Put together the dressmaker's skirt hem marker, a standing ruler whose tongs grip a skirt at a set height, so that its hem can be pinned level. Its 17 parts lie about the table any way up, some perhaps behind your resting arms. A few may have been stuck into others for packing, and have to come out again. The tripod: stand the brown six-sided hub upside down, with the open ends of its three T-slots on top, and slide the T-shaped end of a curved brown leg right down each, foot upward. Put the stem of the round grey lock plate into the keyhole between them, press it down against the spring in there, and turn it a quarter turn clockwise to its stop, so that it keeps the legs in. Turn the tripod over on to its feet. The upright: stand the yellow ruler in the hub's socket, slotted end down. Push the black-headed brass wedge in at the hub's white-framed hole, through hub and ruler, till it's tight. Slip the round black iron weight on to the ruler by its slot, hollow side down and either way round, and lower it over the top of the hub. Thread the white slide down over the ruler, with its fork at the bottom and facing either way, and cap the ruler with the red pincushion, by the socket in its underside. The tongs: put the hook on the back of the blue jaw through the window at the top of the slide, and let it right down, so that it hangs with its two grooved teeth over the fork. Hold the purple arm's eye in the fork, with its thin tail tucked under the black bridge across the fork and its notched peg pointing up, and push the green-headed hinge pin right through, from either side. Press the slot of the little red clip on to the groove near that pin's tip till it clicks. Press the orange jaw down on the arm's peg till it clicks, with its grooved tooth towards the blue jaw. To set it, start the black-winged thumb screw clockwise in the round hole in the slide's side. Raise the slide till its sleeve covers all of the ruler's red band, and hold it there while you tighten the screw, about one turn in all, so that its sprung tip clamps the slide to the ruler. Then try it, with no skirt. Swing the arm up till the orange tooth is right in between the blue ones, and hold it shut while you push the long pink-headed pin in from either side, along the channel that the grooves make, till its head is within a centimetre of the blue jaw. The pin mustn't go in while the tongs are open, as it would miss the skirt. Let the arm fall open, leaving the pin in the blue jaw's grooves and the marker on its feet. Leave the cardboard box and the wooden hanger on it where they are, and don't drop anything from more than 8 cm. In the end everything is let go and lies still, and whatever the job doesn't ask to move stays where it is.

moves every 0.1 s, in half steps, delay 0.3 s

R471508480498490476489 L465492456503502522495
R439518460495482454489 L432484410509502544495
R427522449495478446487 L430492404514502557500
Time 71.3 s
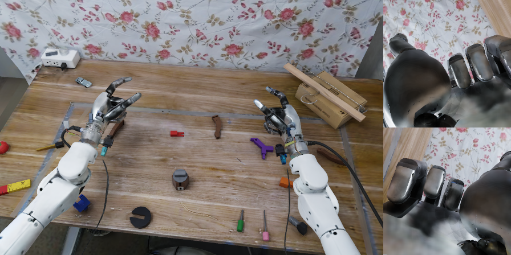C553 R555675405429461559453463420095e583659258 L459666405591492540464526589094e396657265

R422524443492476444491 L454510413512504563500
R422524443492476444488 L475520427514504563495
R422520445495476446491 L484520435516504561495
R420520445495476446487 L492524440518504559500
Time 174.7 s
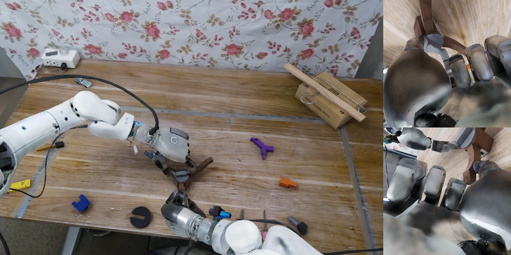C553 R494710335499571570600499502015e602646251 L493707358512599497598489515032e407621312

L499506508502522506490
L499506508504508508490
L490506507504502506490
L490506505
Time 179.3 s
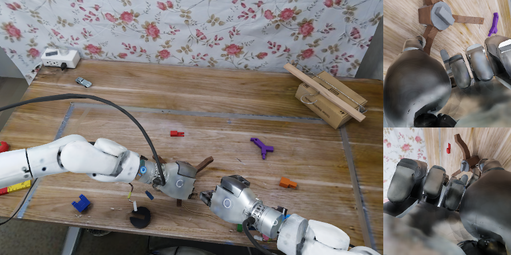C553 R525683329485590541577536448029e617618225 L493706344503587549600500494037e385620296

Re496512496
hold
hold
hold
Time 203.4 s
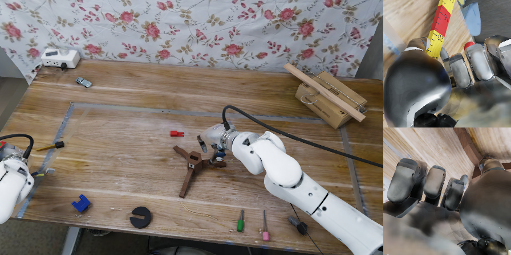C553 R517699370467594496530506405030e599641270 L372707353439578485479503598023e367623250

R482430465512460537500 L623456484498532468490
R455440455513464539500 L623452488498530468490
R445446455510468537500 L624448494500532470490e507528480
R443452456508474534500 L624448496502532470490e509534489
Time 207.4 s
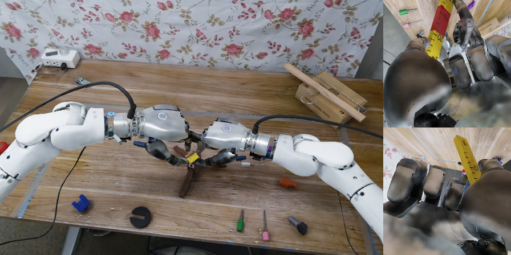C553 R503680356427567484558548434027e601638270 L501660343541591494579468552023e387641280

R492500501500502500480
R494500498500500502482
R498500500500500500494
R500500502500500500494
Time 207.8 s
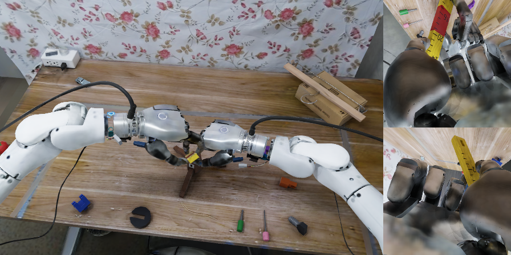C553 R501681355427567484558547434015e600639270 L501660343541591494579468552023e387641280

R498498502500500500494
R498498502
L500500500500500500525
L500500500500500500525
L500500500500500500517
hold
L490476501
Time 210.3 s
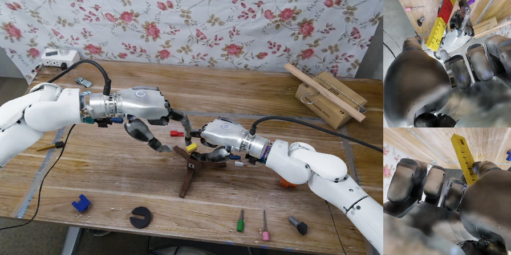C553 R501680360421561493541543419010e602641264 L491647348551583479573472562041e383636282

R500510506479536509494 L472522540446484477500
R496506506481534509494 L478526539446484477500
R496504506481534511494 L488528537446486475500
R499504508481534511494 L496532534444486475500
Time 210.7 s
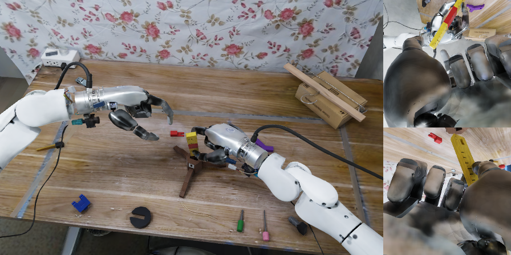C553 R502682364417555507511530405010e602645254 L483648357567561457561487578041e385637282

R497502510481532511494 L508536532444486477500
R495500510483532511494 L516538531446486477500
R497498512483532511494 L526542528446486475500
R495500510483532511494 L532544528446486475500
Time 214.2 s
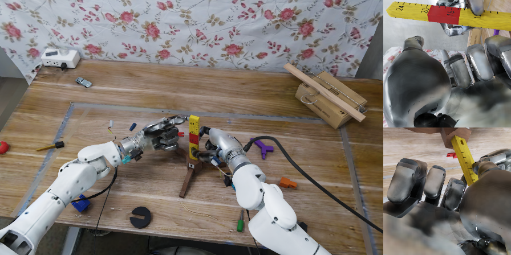C553 R502688370419550532463500407010e588659249 L497673382586453481547562562041e408657280

R500522498
R500512498
R500510498
R500514500
R500518500
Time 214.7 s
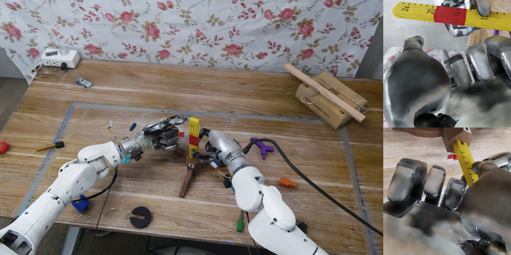C553 R502691370419550532463500407010e587659248 L497673382586453481547562562041e408657280

R500516500
R500510498
R500504498
hold
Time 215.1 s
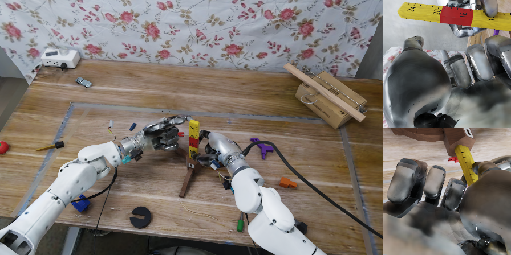C553 R502693370419550532463500407009e587659248 L497673382586453481547562562041e408657280

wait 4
R500502500500500500524
R500500500500500500524
R504500496500500500514
R508496496
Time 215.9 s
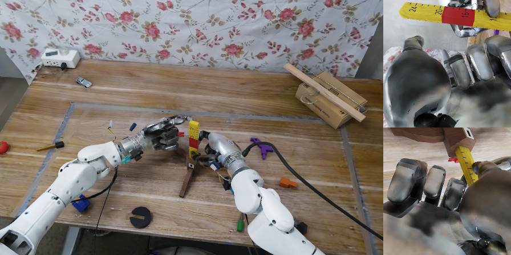C553 R502693370419549532463501407011e587659248 L497673382586453481547562562041e408657280

R527484490
R543472487
R549466487
R549468485
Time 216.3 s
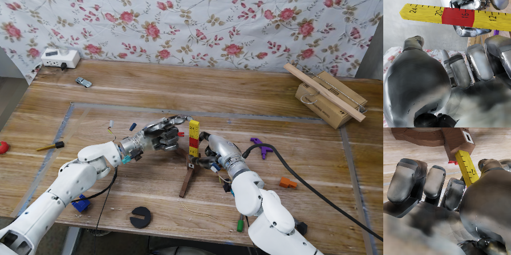C553 R503694369419550532463500407027e588659246 L497673382586453481547562562041e408657280

R532478492
R514490499
R502496500
R502496502
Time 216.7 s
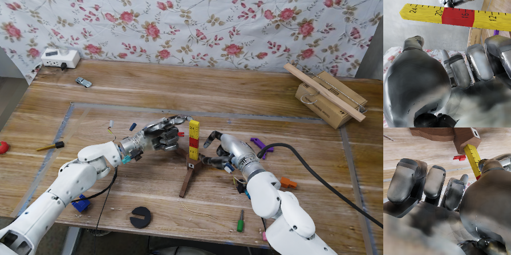C553 R511689366419549532463500407027e594656242 L497673382586453481547562562041e408657280

R502494502
R502496502
hold
hold
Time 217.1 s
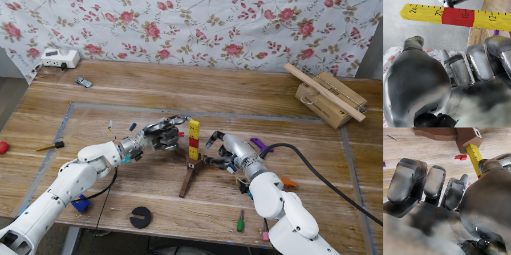C553 R512688366419550532463500407027e594655241 L497673382586453481547562562041e408656280

hold
L491470521517504515495
L482440539534510528495
L471410554546512533492
L472408558548512535494
L475416550548514535492
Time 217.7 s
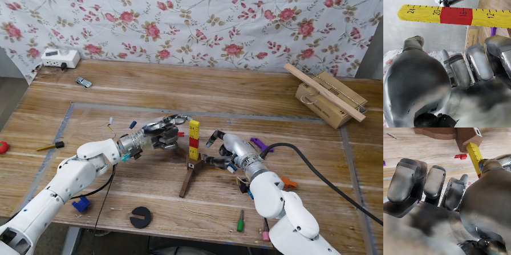C553 R512688366419549532463500407027e595655241 L497672384589461476545562565041e407654283

L479418545548514537493
L484428537548514537491
L486432529550514537494
L493446516548514537492
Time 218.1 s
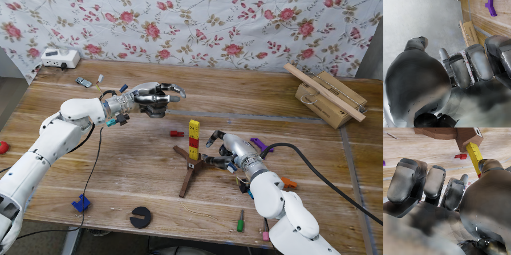C553 R512688366419549532463500407027e595655241 L493656393591495459538548579027e403643295

L498454506548514537494
L507468490548514537500
L511478479548514537500
L516494465548516537500
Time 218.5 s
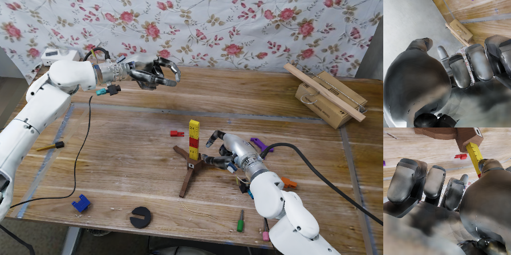C553 R512688366419549532463500407028e595655241 L491646397583533455536529589012e401632303

L519502457548516537500
L527512444546516537490
L530520436546514537490
L530528432542514535500
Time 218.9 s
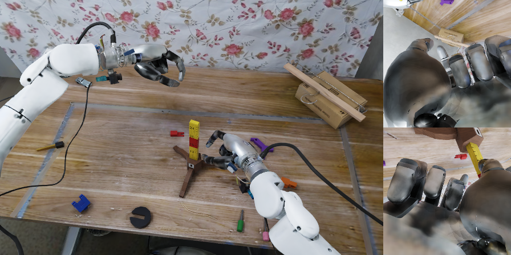C553 R512688366419549532463500407028e595655241 L495643392565568466540507591011e396626303

L532534430538514534500e473490480
L532536432534512530500
L528536434532512528500
L519538457521510517500
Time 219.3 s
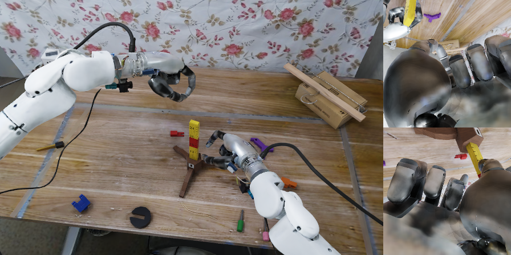C553 R512688366419549532463500407028e595655241 L501647381542590487549489586000e390625299

L510546473508506507500
L497542492
L498532494
L496516498
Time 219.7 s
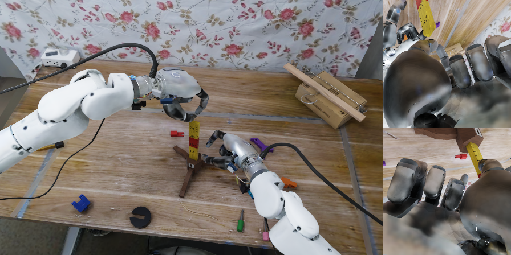C553 R512688366419549532463500407028e595655241 L506654371528596503557481580000e388625297

L496510500
L496510498
L496510498
L496510498
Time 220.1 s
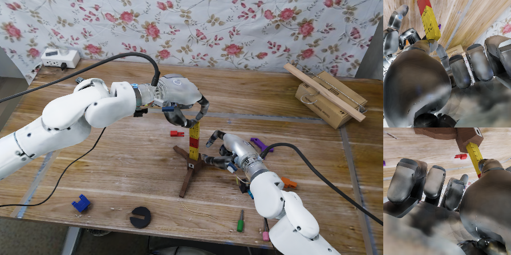C553 R512688366419549532463500407028e595655241 L506658370527596504557480580000e388626296

L496510498
L496510498
L496508498
L496508498
L496508498
L498508498
L498508498
L498508498
L498508498
L498508498
L498508498
L498508498
L498488500
L498468500
L500450502
L504434506
L504446508506500496500
L504466508506500496500
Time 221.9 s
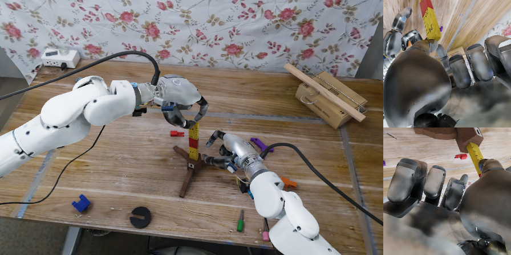C553 R512688366419549532463500407028e595655241 L505657369526597501558484580000e388625296

L504482506
L504484504
L504484504
L502484504
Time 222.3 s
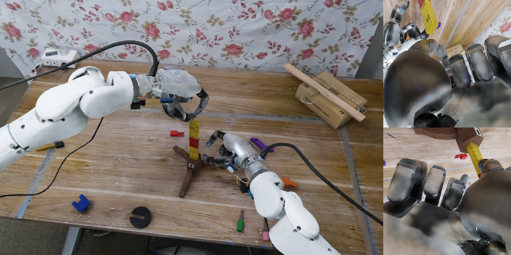C553 R512688366419549532463500407028e595655241 L506651370526596502558482580000e388624297

L502488504
L502492502
L500496500
L500498500
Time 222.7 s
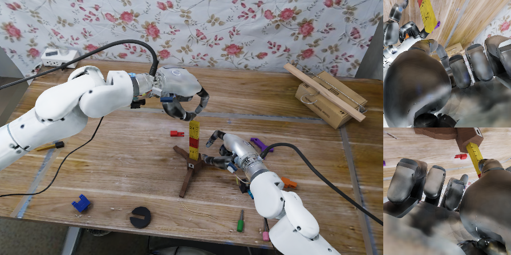C553 R512688366419549532463500407028e595655241 L506650370527596503557481580000e388624297

hold
hold
hold
L446512501505484514514
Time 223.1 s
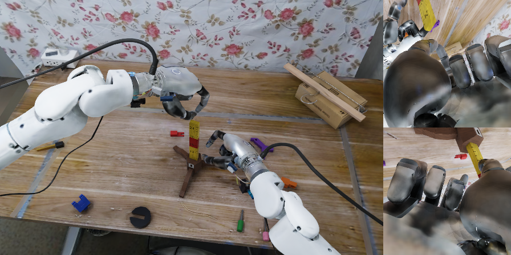C553 R512688366419549532463500407028e595655241 L506649370527596504557481580000e387623296

L392524501510468525509
L368536496510466529511
L367544492506468530508
L368552498504468530510
L370556502502470528508
L374568506498472526510
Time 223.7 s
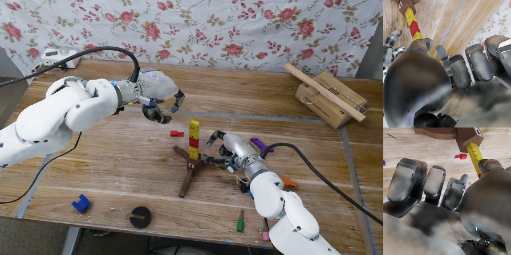C553 R512688366419549532463500407028e595655241 L486653371510599514543483589012e379620289

L376574510498472526507
L381580516496474526508e494516476
L383584517494474524506e501524482
L389586521493474522506
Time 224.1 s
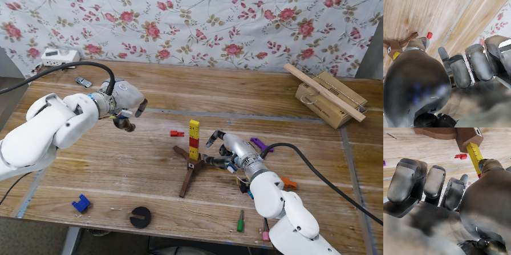C553 R512688366419549532463500407028e595655241 L460663374488598517526487596024e373616282

L393586525493476522500
L397592525491476523500
L397594527492476525500
L405592526491478523500
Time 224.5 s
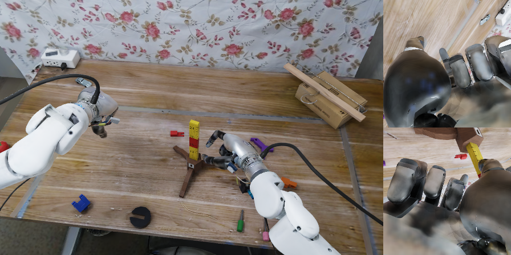C553 R512688366419549532463500407028e595655241 L434679380466593510508492599033e374620279

L412588528491480521500
L421578525493482520500
L431572520493484518500
L443564516493486514500
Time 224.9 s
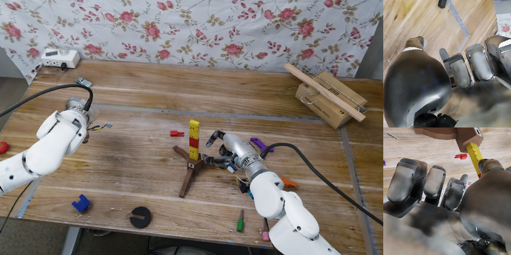C553 R512688366419549532463500407028e595655241 L415694386452587501494496600033e377626282

L447556515493488514500
L451554515493488514500
L451554515493488514500
L474534508497494508500
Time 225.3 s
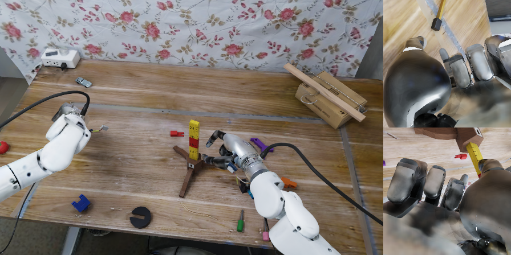C553 R512688366419549532463500407028e595655241 L399708391440580490482498598033e384632286

L496514502
L504502502
hold
hold
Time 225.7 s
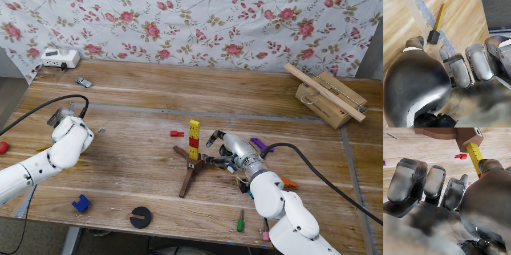C553 R512688366419549532463500407028e595655241 L392715393436576485477500597033e388635290

L486514503498498502500
L468526508496496502500
L468530506
L478524501
L486522497498500500495
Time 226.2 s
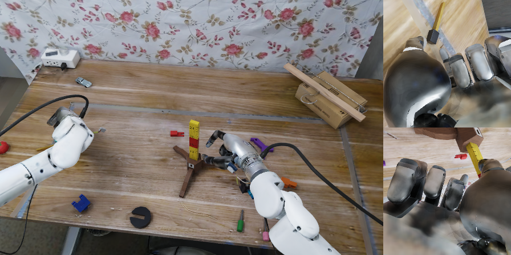C553 R512688366419549532463500407028e595655241 L391716394436575484476500597033e389635290

L486526493498500500495
L492522495498500500492
L500518496498500500493
L504510498498502500476
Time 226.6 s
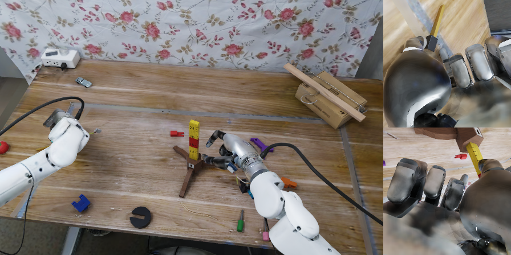C553 R512688366419549532463500407028e595655241 L386720395436575483475500597032e390636291

L504506498498502500478
L502480498498500500491
L502454496498500500491
L498436502502500500491
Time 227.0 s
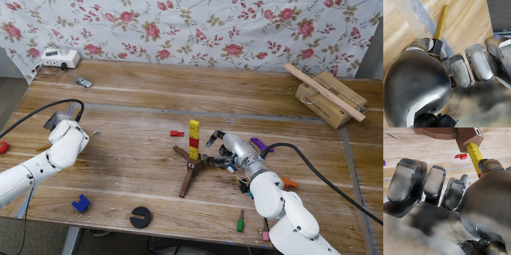C553 R512688366419549532463500407028e595655241 L385722395436575483475501597013e391636291

L494430506
L494456504
L496480504
L498498498
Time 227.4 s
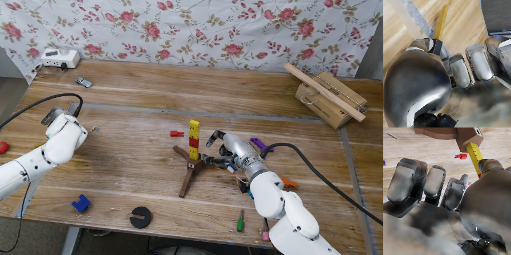C553 R512688366419549532463500407028e595655241 L386714394436575482475502597013e388633290

hold
hold
hold
hold
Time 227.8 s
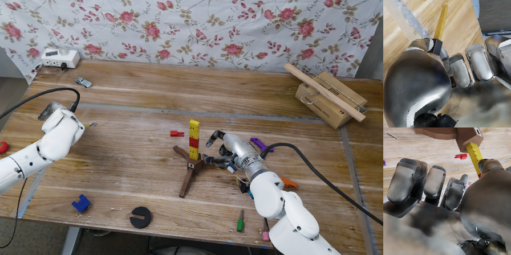C553 R512688366419549532463500407028e596654242 L386710395436575483475501597013e385631289

hold
R541482515502486496500 L543500479500526500491
R582466531503472492500 L584500461502552498491
R606474553507464480506 L601504446502562498491
R588492555504456474506 L592508438502560500491
R529526544500458474500 L592506440502560500491
R480550537498464474500 L592506440502560500491
R443558522497468480500 L591506442502558500491
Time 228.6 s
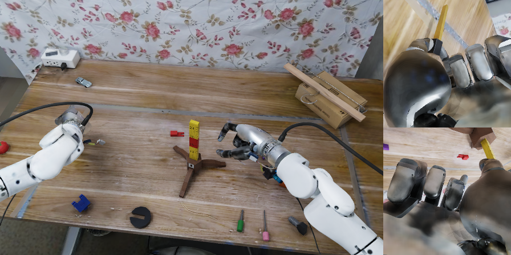C553 R524686369418556513486503401031e603645248 L403709389436576508510498600013e378627281

R441550516497474484500 L591506442502558500491
R465524512499488492500 L593506444502560500491
R484500507 L593504446502560500491
R498494504 L593504448502558500491
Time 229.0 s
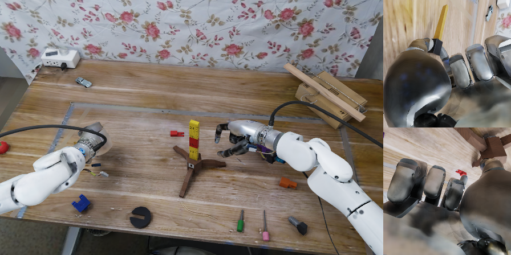C553 R520699374429570490514500401033e600643263 L427709377448576540556495583013e371621273

R498496502 L595502450504558500491e497502492
L597498452504558498491e502510498
L599498454504558498491
L601500455504560498491
